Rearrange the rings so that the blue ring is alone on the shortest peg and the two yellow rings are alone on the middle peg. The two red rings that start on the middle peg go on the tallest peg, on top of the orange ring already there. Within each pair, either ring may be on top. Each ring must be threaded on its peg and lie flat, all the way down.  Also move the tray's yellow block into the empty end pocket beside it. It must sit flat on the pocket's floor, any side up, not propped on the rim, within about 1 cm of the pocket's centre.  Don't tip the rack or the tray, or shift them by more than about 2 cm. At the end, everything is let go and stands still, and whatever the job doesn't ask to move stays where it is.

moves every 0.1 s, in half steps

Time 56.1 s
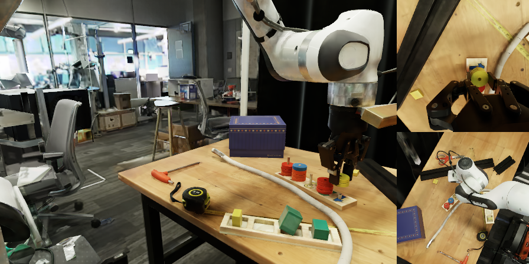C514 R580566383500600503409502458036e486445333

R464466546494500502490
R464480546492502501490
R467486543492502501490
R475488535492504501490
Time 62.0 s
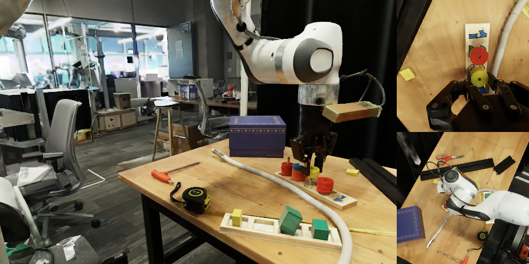C514 R572569400500600499409500458036e485449340

R500508500
R500508500
R500508500
R500506500
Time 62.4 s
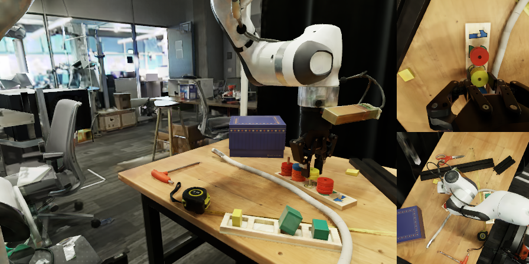C514 R572570400500600499409500458036e485450340

R500506500
R500506500
R500506500
R500506500
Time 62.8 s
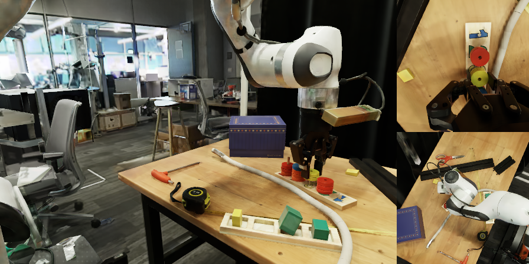C514 R572571400500600499409500458036e485450340

R500504500
hold
hold
hold
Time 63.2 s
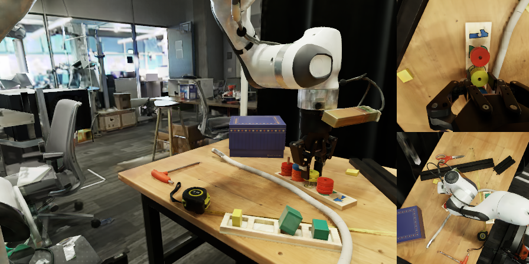C514 R572571400500600499409500458036e485450340

hold
R503504501
R505506502
R505512502
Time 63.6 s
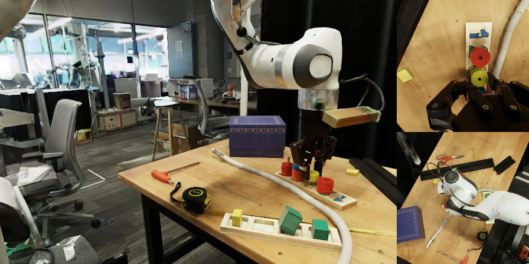C514 R572572400500600500409500458036e485450340

R507518502
R509522501
R511524500
R507516502
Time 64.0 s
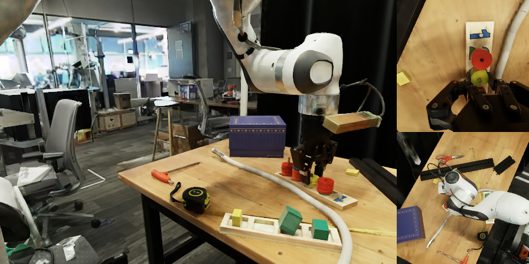C514 R572575400500600500409500458036e486451341

R504508500
R505502502
R503500503
R503500503
R503500503
R503500503500500500526
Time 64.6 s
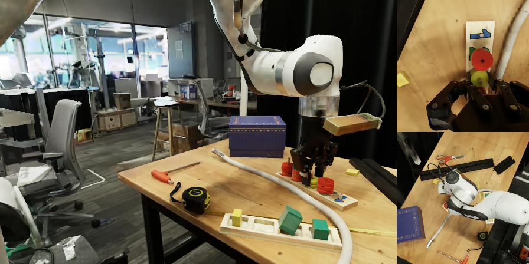C514 R572575400500600500409500458036e486452341

R503500503500500500526
R503500503500500500526
R503500503500500500519
R503500503500500500511
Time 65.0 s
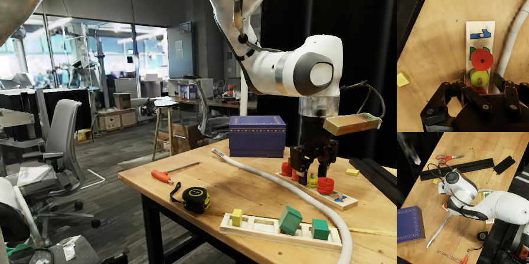C514 R572575400500600500409500458060e486452341

R503500503
hold
hold
hold
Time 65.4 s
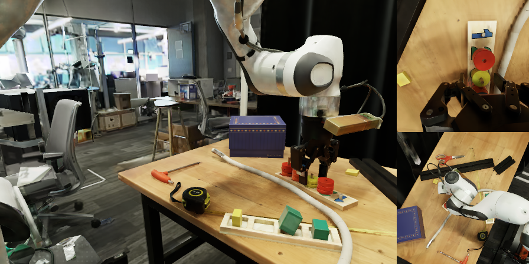C514 R573575400500600500409500458061e487452341

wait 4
R499486498
R499472498
R496448500
R492428501
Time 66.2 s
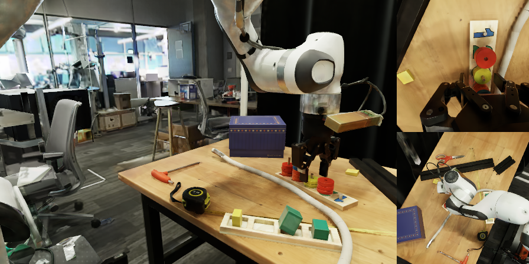C514 R574573401500600500409500458061e486452341

R476432520
R464444540
R457466545
R457482543
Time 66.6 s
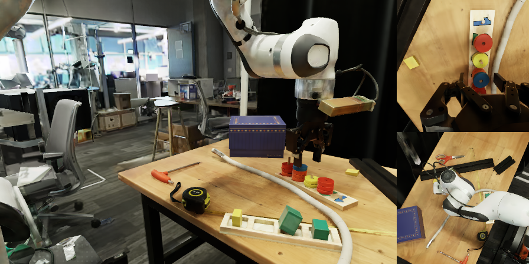C514 R570566408499600502410500456061e484450341

R468492523496504500500
R483494507495504498500
R495494493495504498500
R498494490495504498500
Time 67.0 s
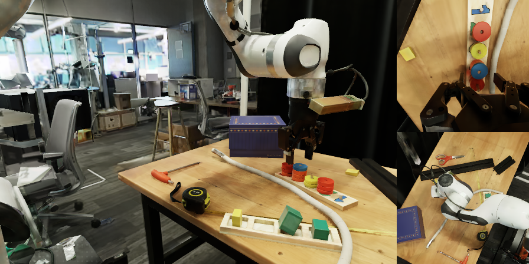C514 R568565411499600502410500456061e483450342

R498494490495504498500
R498494490495504498500
R498494490495504498500
R498494490
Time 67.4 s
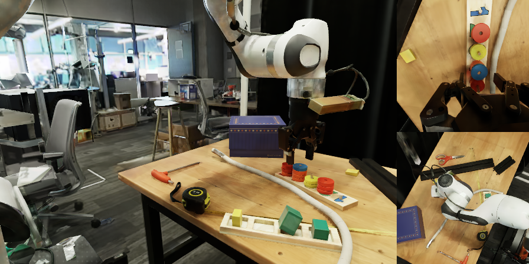C514 R568565410500600501409500458061e483450342

R497494493
R496494495
R495496498
R495498498
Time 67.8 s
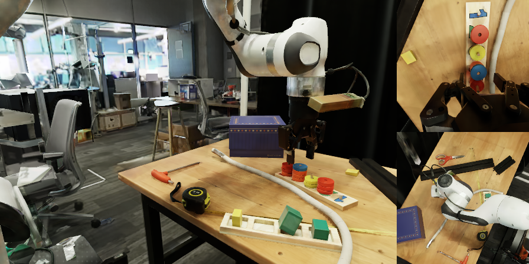C514 R568565410500600500409500458061e483449342

R497500497
R497502497
R497502497
R497502497
hold
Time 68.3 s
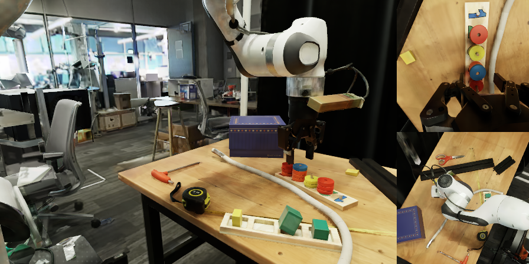C514 R567565410500600500409500458061e483449342

hold
hold
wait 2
R503508501
R503514501
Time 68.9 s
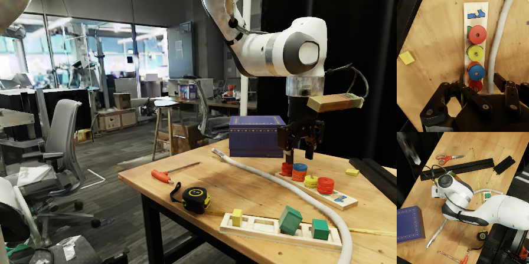C514 R567565409500600500409499458061e482449341

R503514501
R505518502
R508520503502498499500
R509520505
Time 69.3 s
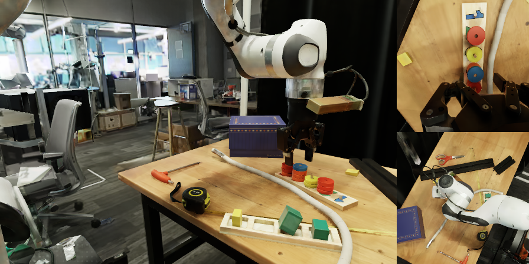C514 R566566408499600499409499459061e482449341

R509516507
R509514507
R510514509
R510514509
R510514509
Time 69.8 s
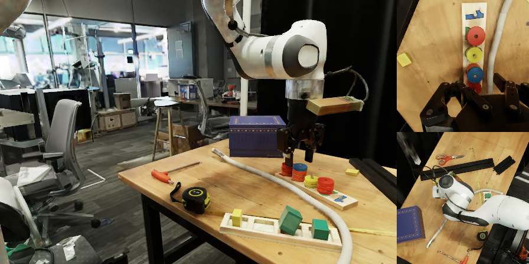C514 R567566408499600499409499459061e482449342

R509512507
R507510508500496500460
R505506507500498500460
R505500507500498500460
